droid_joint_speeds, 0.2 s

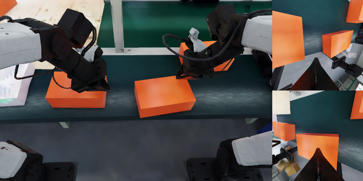R joints 5 80 53 -48 -28 4, 269 -160 109, 19 48 -85, 12 -88 -47, 0. L joints -27 78 53 -45 22 -35, 229 73 109, 10 -47 -88, 4 -88 48, 0. Camera -90 0 552, 57 -4 -82, -4 -100 2

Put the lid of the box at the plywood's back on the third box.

[-0.59, 0.13, 0.02, -0.24, -0.23, -0.72, 1.00, -0.49, 0.29, 0.24, 0.02, -0.22, -0.48, 1.00]
